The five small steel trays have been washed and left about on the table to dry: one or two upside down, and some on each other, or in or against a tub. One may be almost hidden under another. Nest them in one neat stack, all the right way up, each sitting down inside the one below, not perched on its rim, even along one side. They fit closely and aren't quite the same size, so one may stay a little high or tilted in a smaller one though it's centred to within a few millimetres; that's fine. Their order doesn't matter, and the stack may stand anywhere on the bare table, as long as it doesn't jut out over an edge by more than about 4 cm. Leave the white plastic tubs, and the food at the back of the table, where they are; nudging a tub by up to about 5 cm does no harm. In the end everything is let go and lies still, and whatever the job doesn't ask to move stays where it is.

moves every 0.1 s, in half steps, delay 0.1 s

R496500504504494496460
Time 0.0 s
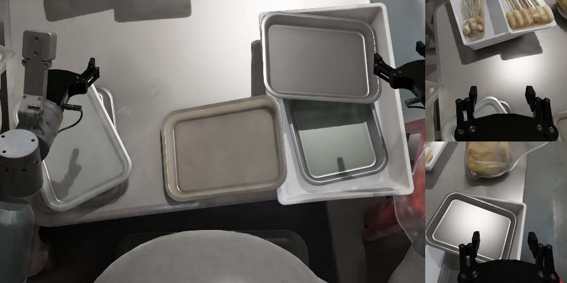C579 R579740338475559577596503528070e568734220 L438743335508561579599502488070e416731212

R491500509508486495460
R487502513511478491466
R485500515513474489485e542492495
R481500517515472487495e550488495
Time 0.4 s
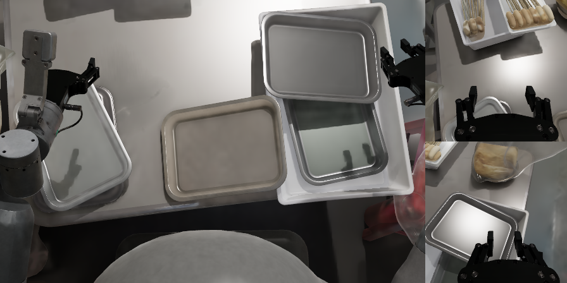C579 R577740340471555578593498537030e570734220 L438743335508561579599502488070e416731212

R485506517515472485500
R483506517515470485500
R481500519515468485500
R479500521517466483500e553482516
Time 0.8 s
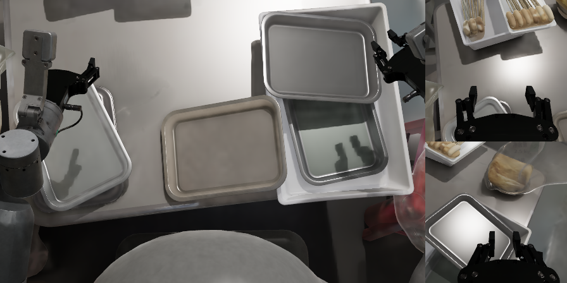C579 R572740344457549576580482557026e579731221 L438743335508561579599502488070e416731212

R479500521519464481500e557478518
R481504519519464479500
R477502518519464479500
R475502518519464479500
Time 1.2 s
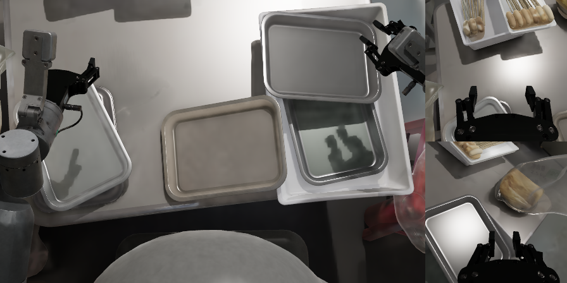C579 R567740347444545570560463571026e588727225 L438743335508561579599502488070e416731212

R475502518518464477500e550468537
R475502518518464477500e552464538
R479504517520464475500
R477504514520464477500
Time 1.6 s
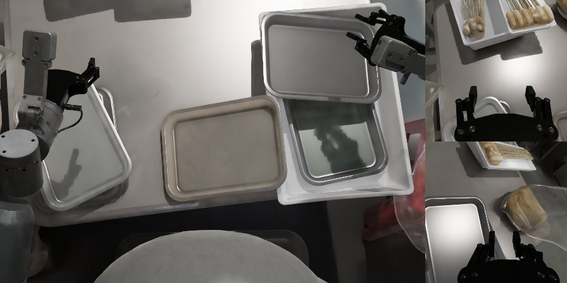C579 R561741350434545560532445577026e595722233 L438743335508561579599502488070e416731212

R475504512518464475500
R473504512518464475500e527464544
R471504510518464475500e529462544
R478506507518466473500
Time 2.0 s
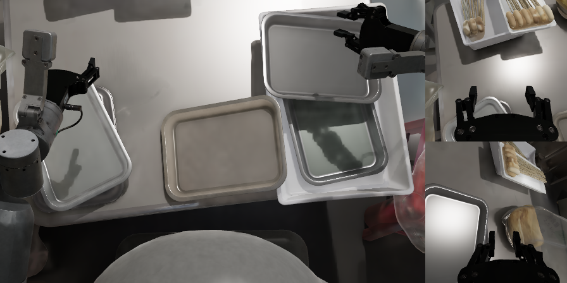C579 R554743352428550547501432574026e599717242 L438743335508561579599502488070e416731212

R474506506518466473500
R472508504516466473500
R468506502516464475500e507470541
R466506498516464475500e509466539
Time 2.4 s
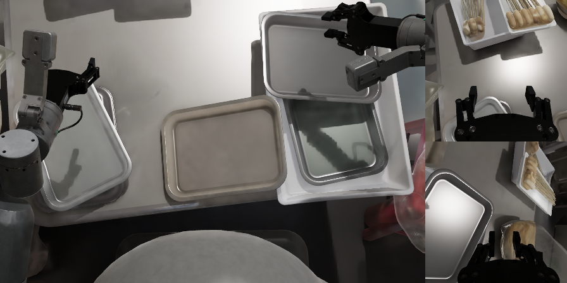C579 R549745352428559536470427561026e600712250 L438743335508561579599502488070e416731212

R474510494516466471500
R471512490514464473500
R465512486514464473500
R463514480512464473500e506470528
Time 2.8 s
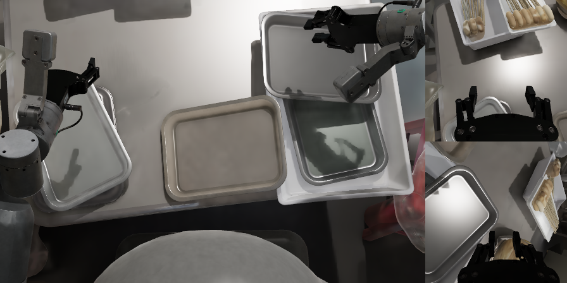C579 R543748350433570524442430543026e600708257 L438743335508561579599502488070e416731212

R462514473510464473500e510466527
R474520464508464468500
R471520458508462470500
R468524442504462472500
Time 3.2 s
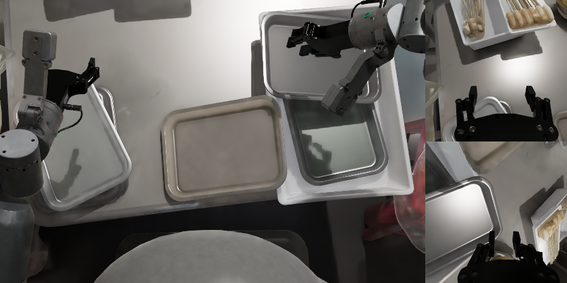C579 R537752343444582513421442521026e600703261 L438743335508561579599502488070e416731212

R467526430498462474500e511468519
R474526416491464477500e519460515
R490526413489468479500
R496524414487476485500
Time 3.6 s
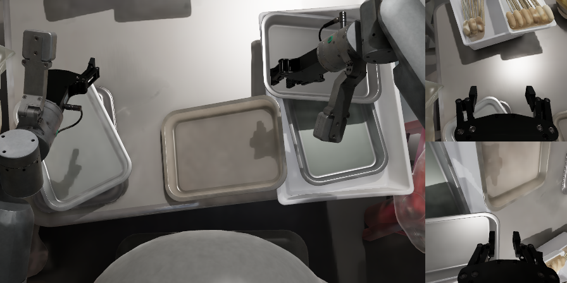C579 R531758328457590497410457500026e601699264 L438743335508561579599502488070e416731212

R498522416485482491500
R505516426484486495500e524468502
R508514434484490497500e524462504
R513508455490494495500
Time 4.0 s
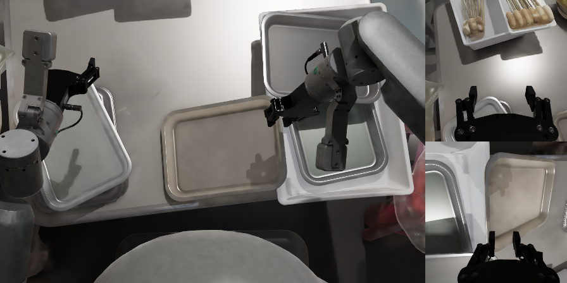C579 R530762311463591481408461493026e604696264 L438743335508561579599502488070e416731212

R508506464492496497500
R503502480
R504500494e506486504
Re504486504
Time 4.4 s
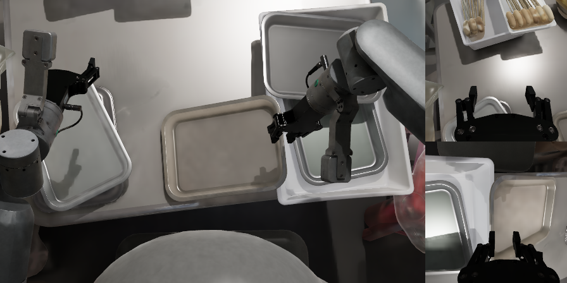C579 R531763305465590476408462493026e606693264 L438743335508561579599502488070e416731212

R504498502
hold
hold
hold
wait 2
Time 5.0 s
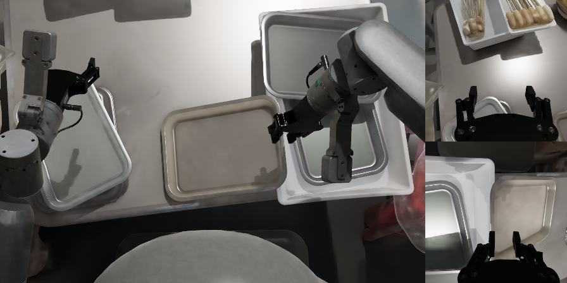C579 R531763305465590476408462493026e606691264 L438743335508561579599502488070e416731212

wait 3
R500510502500500494500
R500520502501500488500
R498532502503500482500
R498538504503500478500e478486533
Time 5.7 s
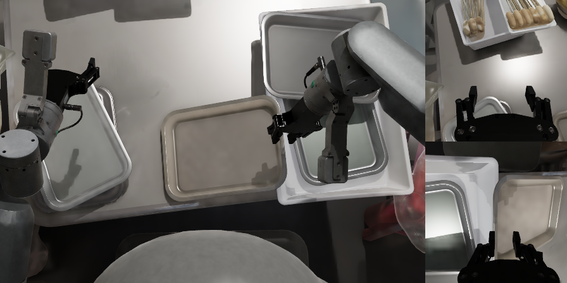C579 R532766305470593477405468493026e605691266 L438743335508561579599502488070e416731212

R494538500501500480500e473480538
R496534506503498478500
R494528504501498484500
R492524499501498490500
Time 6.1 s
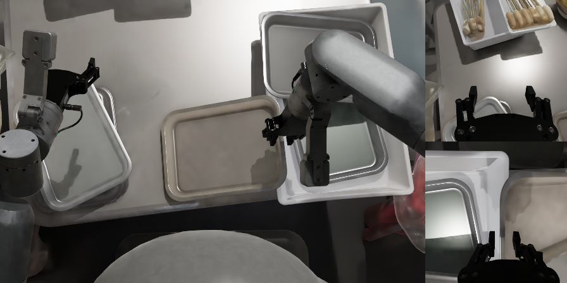C579 R531773306484596478402482493026e601690271 L438743335508561579599502488070e416731212

R496518500e489478521
R496512496e493468522
R504502504500500498474
R502500504500500498474
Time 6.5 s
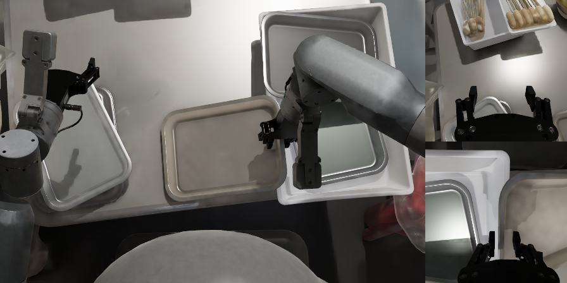C579 R530777305487597479401485492026e598687274 L438743335508561579599502488070e416731212

R500500502500500500484
R502500500500500500491e497476512
R500494500500500500490e499466514
R502484504500498498490
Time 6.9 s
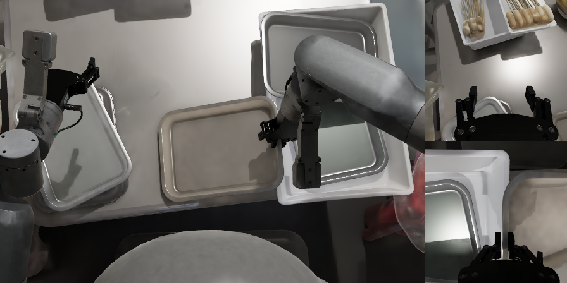C579 R530777305487597478401485493010e598685275 L438743335508561579599502488070e416731212

R494470504500502500490
R488462501502506502490
R480462507504516504490
R473464510504526506490e510468503
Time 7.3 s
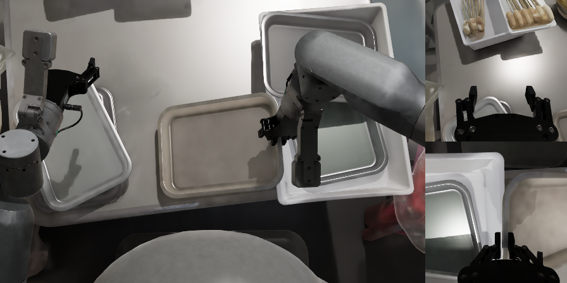C579 R530771306486597480401485497010e599680276 L438743335508561579599502488070e416731212

R463474512506536506490e508472503
R461482517510540507490
R451492513507544511490
R447496513505546510490
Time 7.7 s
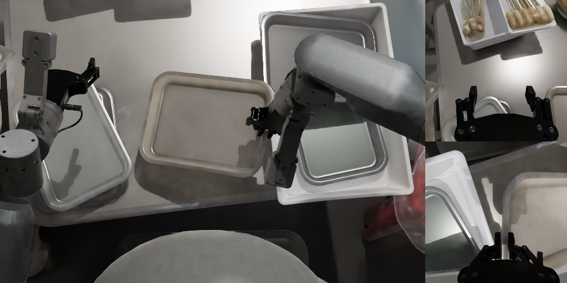C579 R523767308479597488404481519010e600677276 L438743335508561579599502488070e416731212

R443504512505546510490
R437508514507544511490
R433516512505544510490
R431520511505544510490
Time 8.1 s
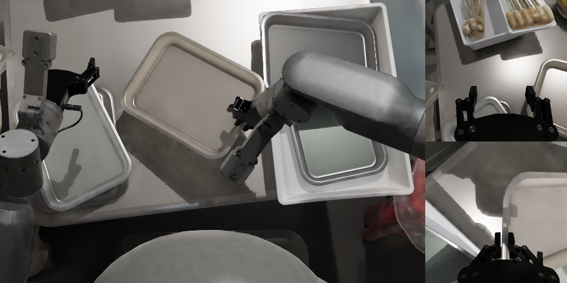C579 R512768313470595505420472553010e599682276 L438743335508561579599502488070e416731212

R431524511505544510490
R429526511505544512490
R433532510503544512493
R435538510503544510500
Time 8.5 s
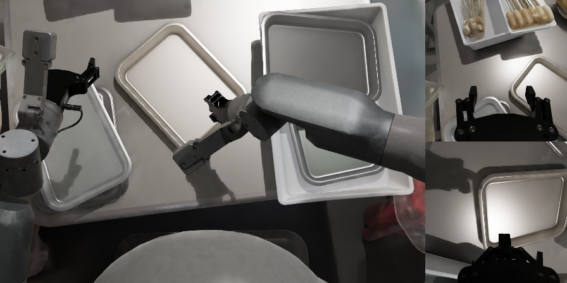C579 R499773318467592521444463574000e592690277 L438743335508561579599502488070e416731212

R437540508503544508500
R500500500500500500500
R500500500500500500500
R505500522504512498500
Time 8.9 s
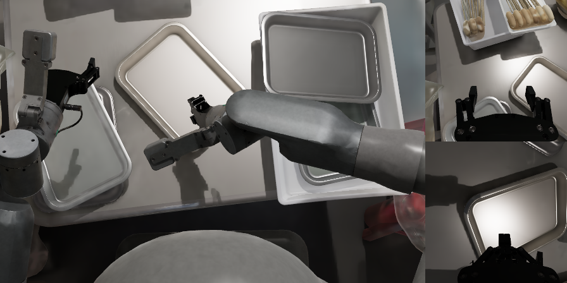C579 R493776320468590528459460582000e585697277 L438743335508561579599502488070e416731212

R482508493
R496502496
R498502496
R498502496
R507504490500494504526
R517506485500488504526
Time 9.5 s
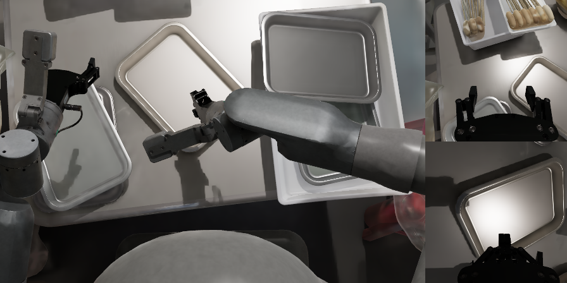C579 R492777321469590530461459582002e586697276 L438743335508561579599502488070e416731212

R540512479502480506521
R550514473501472508505
R558530474501472508500
R554538478501472508500
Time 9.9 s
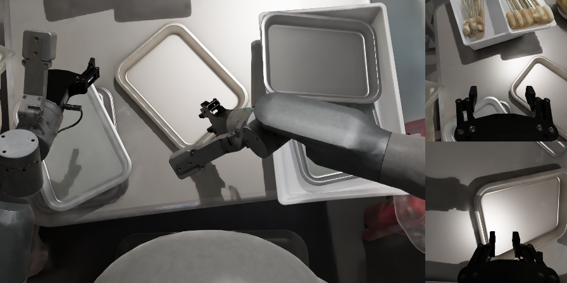C579 R498779316459588525450455574025e594696272 L438743335508561579599502488070e416731212

R537548486500478504500
R522552503500486502500
R499548510500494502500
R489546511e476530500
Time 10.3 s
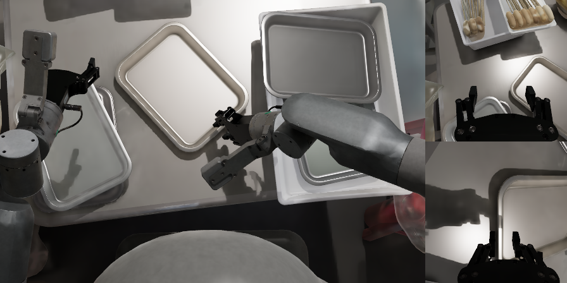C579 R504788315452586519442453566025e599696269 L438743335508561579599502488070e416731212

R485536509e476528500
R487528507
R489518507
R492510505
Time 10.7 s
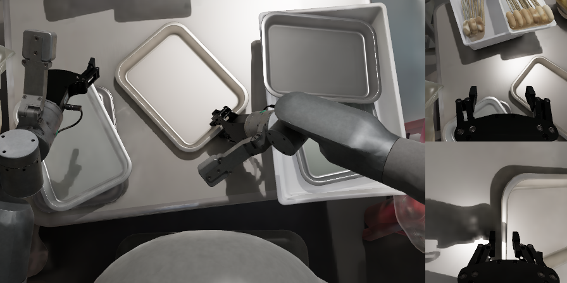C579 R502794317452586519442453566025e595700269 L438743335508561579599502488070e416731212

R496506500
R500506496
R502508496500500500475
R504508494500500500475
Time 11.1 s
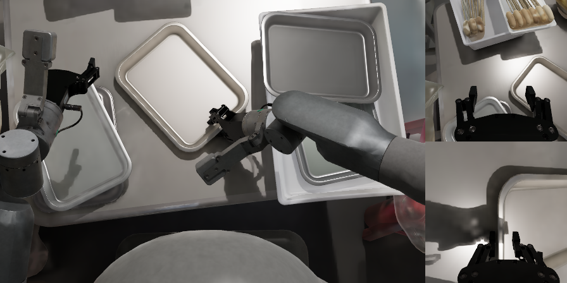C579 R501795318452586519442453566020e593700270 L438743335508561579599502488070e416731212

R502504496500500500485
R502500498500500500490
R498498498500502500490
R494496500500506500490
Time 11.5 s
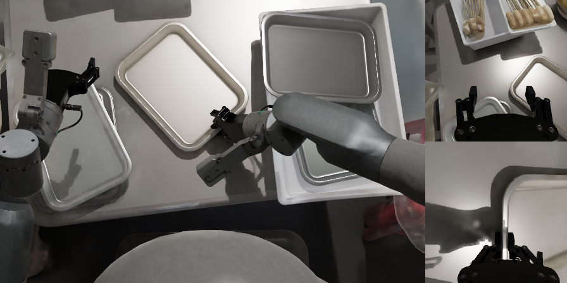C579 R502795317452586519442453566010e594701269 L438743335508561579599502488070e416731212

R484494503500516500490
R474492504500524500490
R460494501500530502490
R454496503500536502490
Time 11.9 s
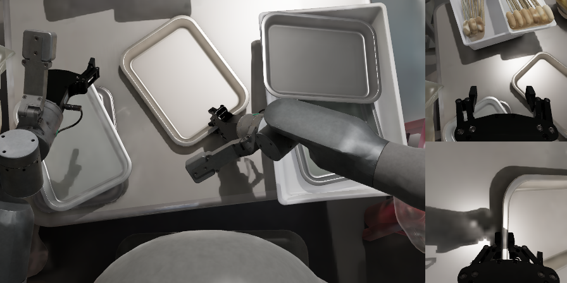C579 R500795319457586526451453574010e591703269 L438743335508561579599502488070e416731212

R450496503500540504490
R448494503500540504490
R450496503500538502490
R452496503500536502490
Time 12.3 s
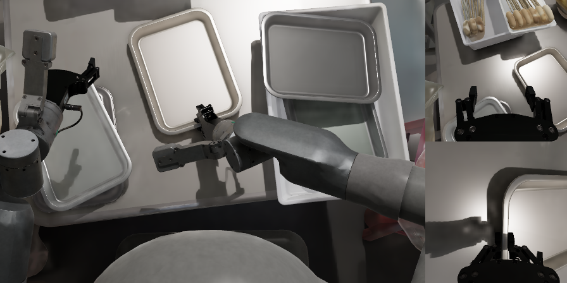C579 R492795320466586538475453585010e583710268 L438743335508561579599502488070e416731212

R460498501500530502490
R466500502500524502490e455534479
R478502503500514502490e469524482
R484502497498508502490
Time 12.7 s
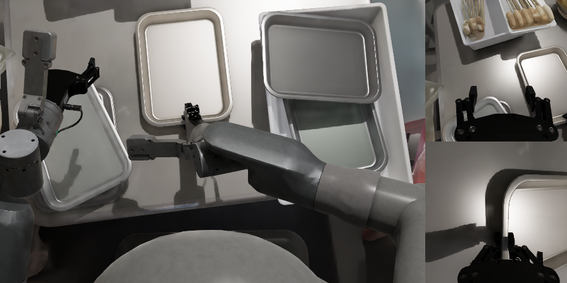C579 R485795321474586544492453588010e574716265 L438743335508561579599502488070e416731212

R494500500500504500517
R496498500500502502517
R498492500500500502515
R500486496
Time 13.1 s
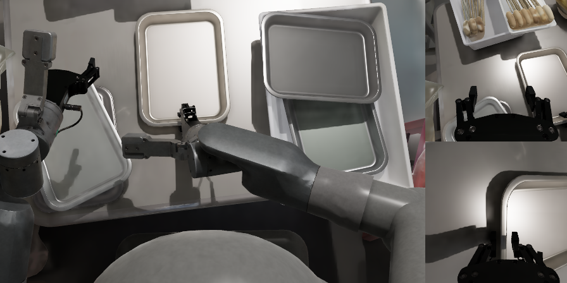C579 R484795321474586544495453588024e572718264 L438743335508561579599502488070e416731212

R503476490
R503468488
R501468486
R501472488
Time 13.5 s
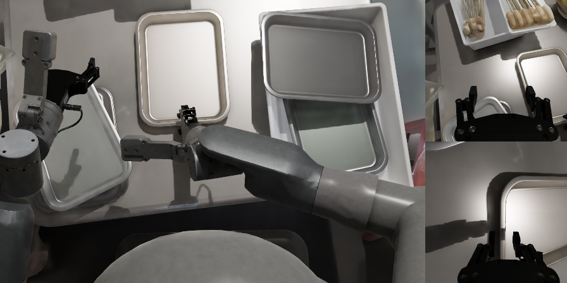C579 R484790319474586544495453588026e574717265 L438743335508561579599502488070e416731212

R500484494
R502494500
hold
hold
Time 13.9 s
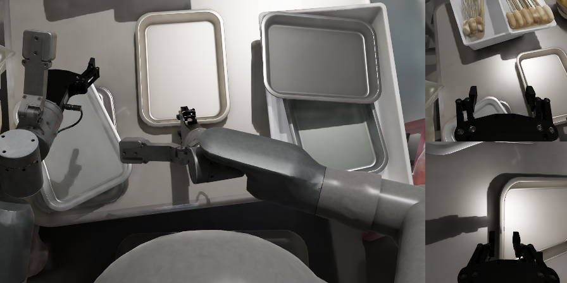C579 R484787317474586544495453588026e575716265 L438743335508561579599502488070e416731212

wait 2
R520488501
R538478503500500504500
R566466506498502506500
R584460508496502506500
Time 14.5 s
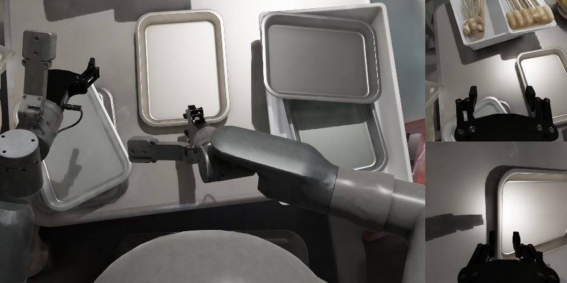C579 R489784317472586543495454589026e581714264 L438743335508561579599502488070e416731212

R602456511
R609458511498504502500
R615462512498508500500e583464455
R617466512498508498500e575464451
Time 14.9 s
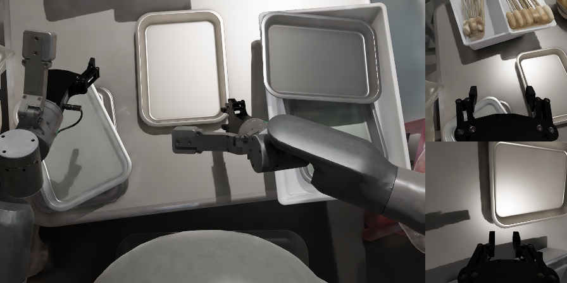C579 R509776319471586542498456590026e599706259 L438743335508561579599502488070e416731212

R616474508496508496500
R618478508497510492500
R617482512499512490500
R615484516499514488500
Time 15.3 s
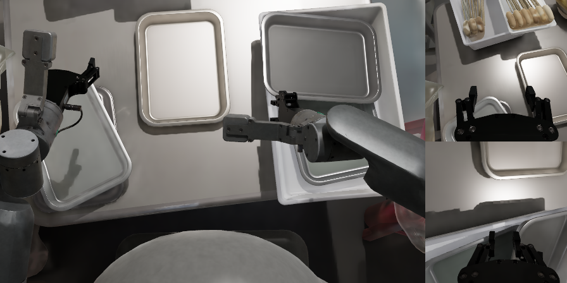C579 R532771320477588541502458591026e612698251 L438743335508561579599502488070e416731212

R605492517499516486500
R593496518499516486500
R567502515499514488500
R551504515499512488500e500502496
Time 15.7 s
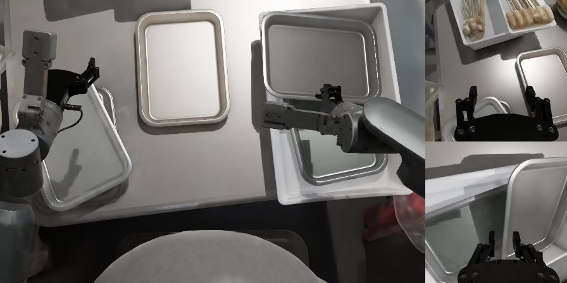C579 R552770323489590542507459591026e617692247 L438743335508561579599502488070e416731212

R524502508500506494500
R504502502
R496502498
hold
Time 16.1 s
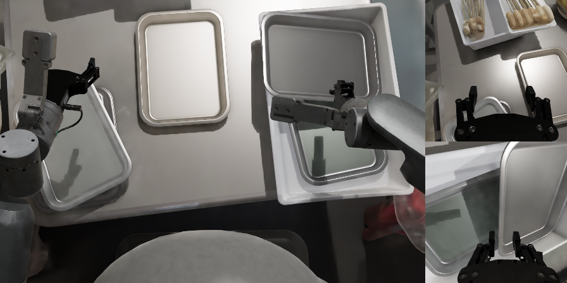C579 R556770324495591542509459591026e617692246 L438743335508561579599502488070e416731212

hold
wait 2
R496512506498498502500 L500496494506502494460
R493524512 L503492488513504491460
R495536516 L502492476519508487467
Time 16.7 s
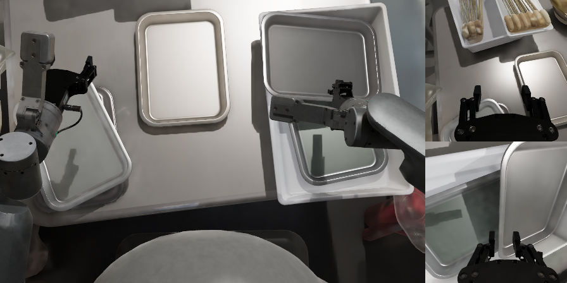C579 R556771325494591542509459591026e617693246 L439742336510559580599501487059e416730211

R493540518498500502500 L504490470525510482486
R493540516 L501496460525508484500
R493534516 L503500454525508484500
R493526510 L506502446527510488500e490456415
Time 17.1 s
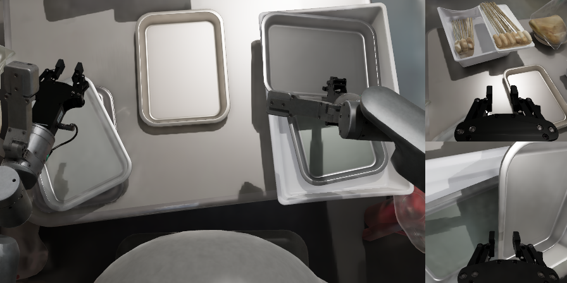C579 R554779329493591541510460591026e614697249 L440737330522538590597491479026e412724194

R495518508 L504508442527510490500e495454422
R500510502 L509518432524510496500
R500506500 L507522426524510500500
R500506498498500500474 L512532413522512507500
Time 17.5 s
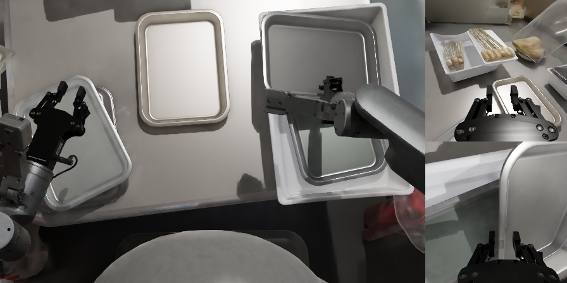C579 R554781330493591541510460591026e612698250 L442736319531515594595491470026e412716179

R500504498498500500474 L512540405519510515500
R500502496500500500483 L515552403512512525500
R500496500500500500491 L515562403506512532500
R500482500500500500491 L510564414499512538500
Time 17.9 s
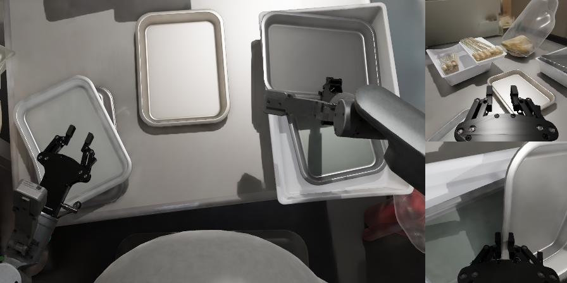C579 R554782329493591540510461591010e612698250 L445743301539507592591510461026e414707168

R502470500500500500491 L505566424495510542500
R502448504502498498491 L502560442491512544500
R500434506502496498491 L499560452487510543500
R492432505504488498491 L498550466485510543500
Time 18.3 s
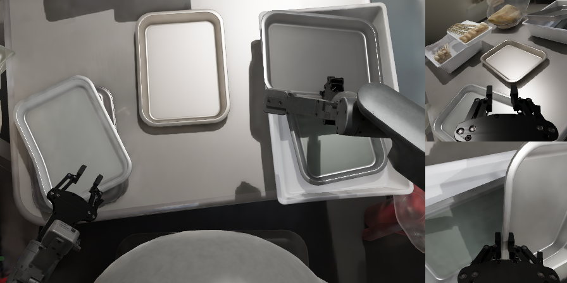C579 R553776328492592539509462592010e614696250 L447756287542523588580536452026e414700162

R488442503506480498491 L500548472485512539500
R474460500506468498491e508486499 L499542482486512535500
R466474500506460496491e502494502 L497540486486510535500
R456486501506456496491 L501534490486510531500
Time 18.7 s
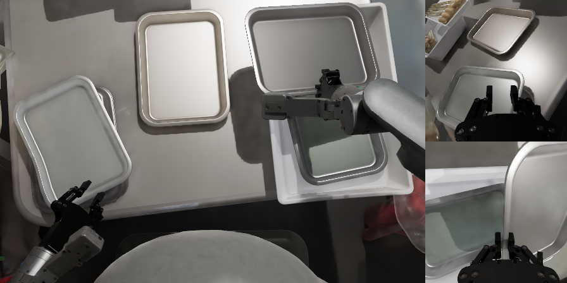C579 R549766328486591540492459591010e616692251 L446766282539544581563551442026e413696161

R450492505508454497491 L503532492486510527500
R445498512508454497491 L502528498486510523500
R443502516508452495491 L500524502489510521500
R440504522508452495491 L500520504491508521500
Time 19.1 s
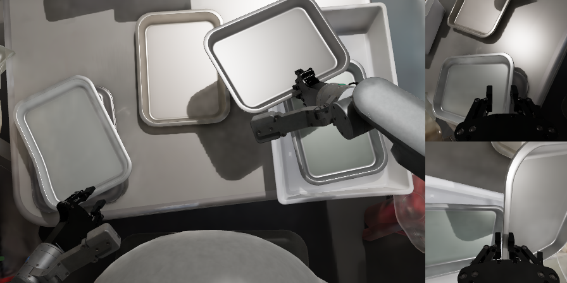C579 R538766329475589538461455581010e614692254 L445774280533560573549555432026e410697163

R436506526506454496491 L500522502489508521500
R436512532506454496491 L502516502491506515500
R438516534508452497491 L502510504495506512500
R439518538508452497491 L502504502498504506500
